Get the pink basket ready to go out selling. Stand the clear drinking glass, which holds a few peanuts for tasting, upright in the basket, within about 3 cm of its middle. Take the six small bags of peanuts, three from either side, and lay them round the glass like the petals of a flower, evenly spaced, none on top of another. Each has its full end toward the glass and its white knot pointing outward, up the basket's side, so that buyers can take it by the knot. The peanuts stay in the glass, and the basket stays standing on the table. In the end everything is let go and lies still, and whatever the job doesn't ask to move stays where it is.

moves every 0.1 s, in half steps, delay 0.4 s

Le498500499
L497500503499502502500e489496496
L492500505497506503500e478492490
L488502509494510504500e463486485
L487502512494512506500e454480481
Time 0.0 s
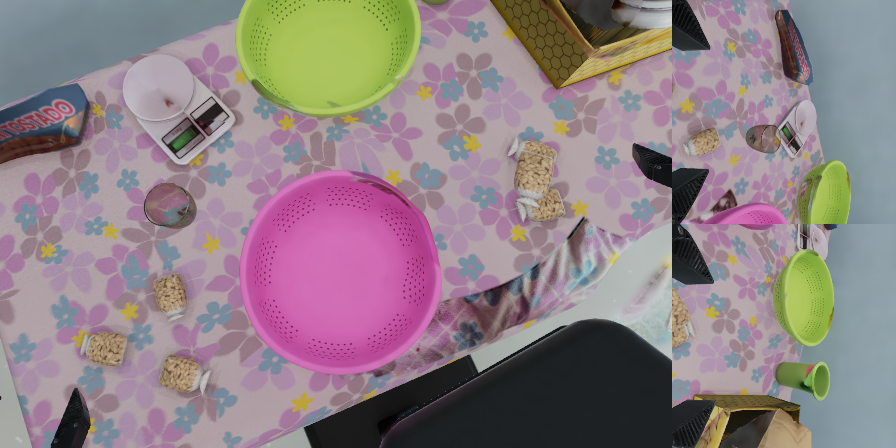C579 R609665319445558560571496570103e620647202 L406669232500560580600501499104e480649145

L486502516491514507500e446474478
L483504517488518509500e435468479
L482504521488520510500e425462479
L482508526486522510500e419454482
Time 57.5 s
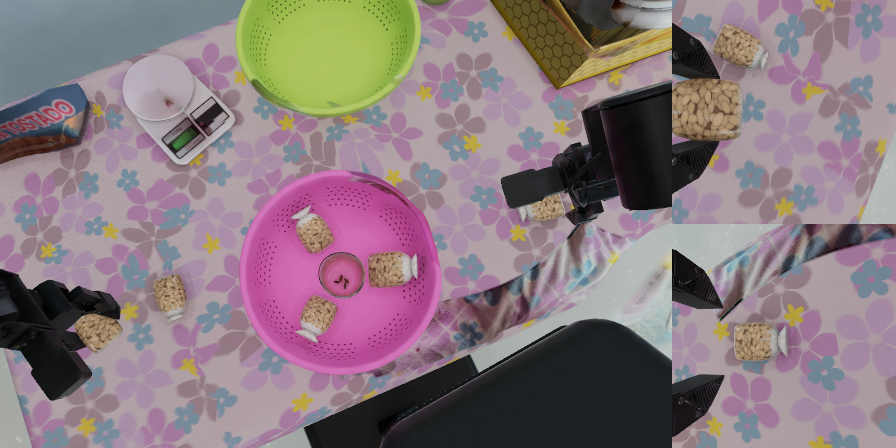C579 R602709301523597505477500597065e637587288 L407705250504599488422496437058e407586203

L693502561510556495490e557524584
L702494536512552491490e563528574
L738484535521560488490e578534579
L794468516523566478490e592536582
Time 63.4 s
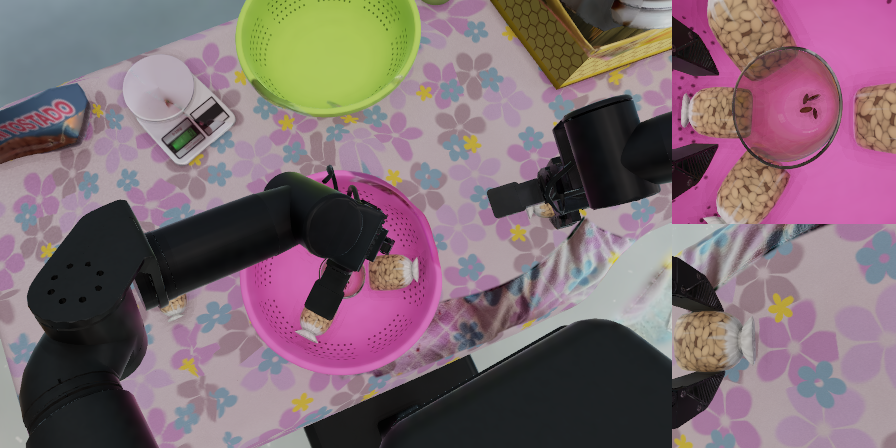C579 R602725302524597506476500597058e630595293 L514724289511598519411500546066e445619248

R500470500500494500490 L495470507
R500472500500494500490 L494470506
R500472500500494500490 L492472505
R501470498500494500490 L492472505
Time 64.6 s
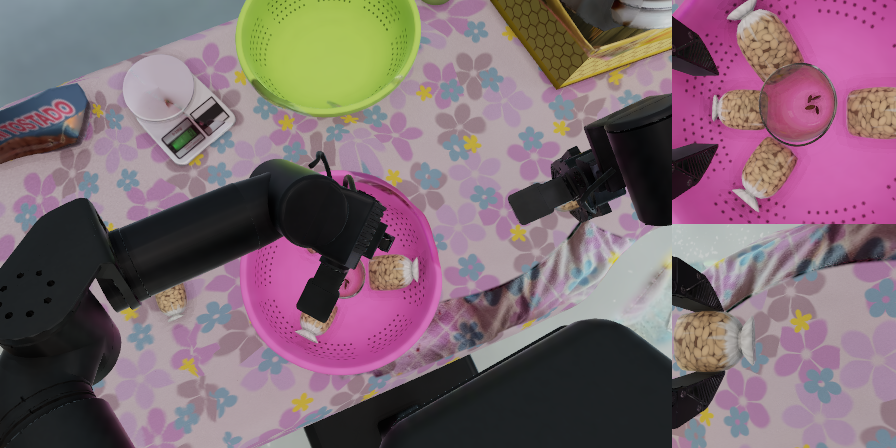C579 R603708302523597509461500592058e636582288 L512709288511598519411501546066e439614247

R501470498500492500490 L483474505
R499470502500492500490 L482474504
R499470502500494500490 L482474502
R499480502 L486484503
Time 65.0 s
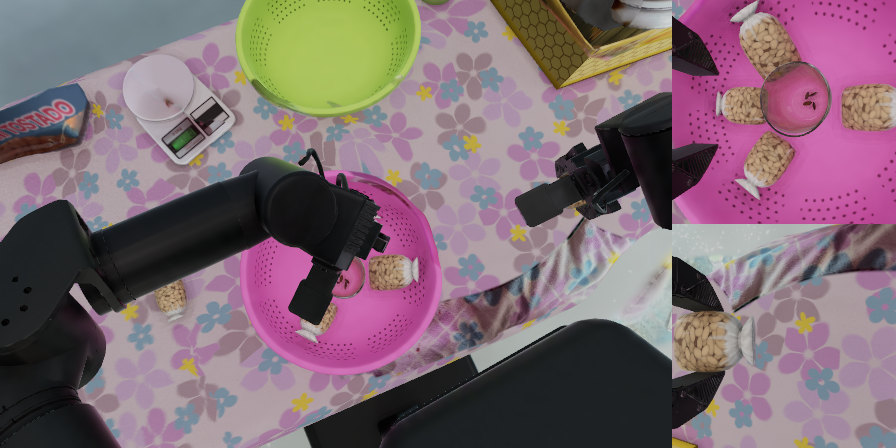C579 R603703302522597511457500590058e637577287 L510705287511598519411501546066e436611246

R500492500 L492492505
L496496505
R499500496 L498496506
L498496506
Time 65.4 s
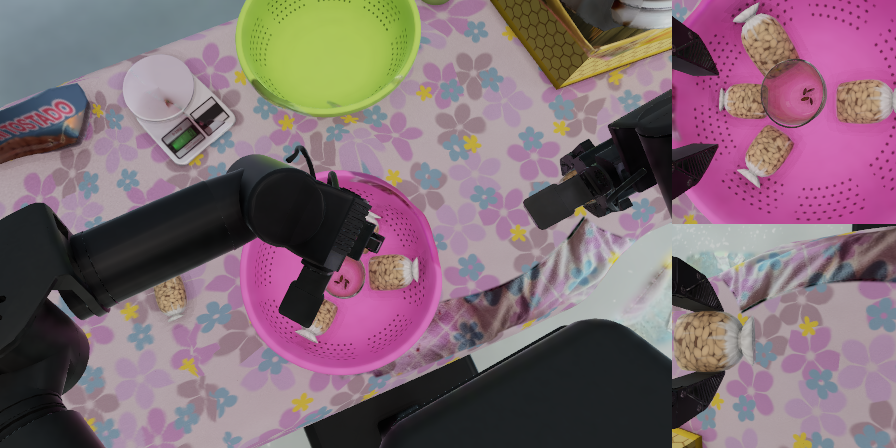C579 R603698302522597512453500588058e637571285 L507701286511598519411501546066e434609245

L497498503
hold
hold
hold
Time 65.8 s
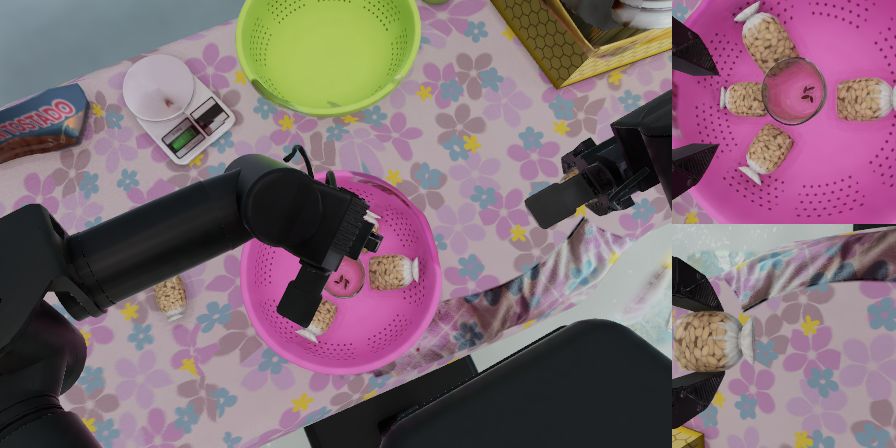C579 R603697302522597512453500588058e637570285 L507700287511598519411501546066e433609245

hold
L494502500500498500500e495500496
L470506500498490499500e481502482
L436512500499480497500e459502460
L403518497498472495500e442502437
L377520488497464497500e432500418
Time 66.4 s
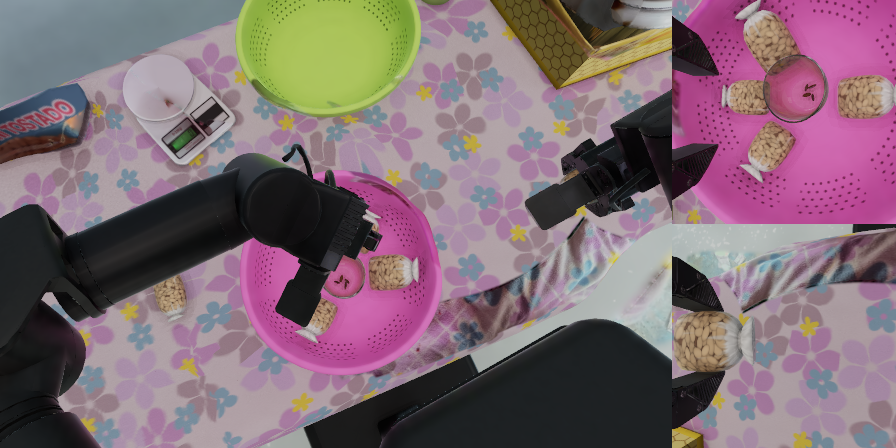C579 R603697302522597512453500588058e637570285 L506700287510597520411500546066e432609244

L354522479497458497500e428498400
L342522467499456497500e429492383
L330520452498452499500e435486373
L333514440498452499500e447480368
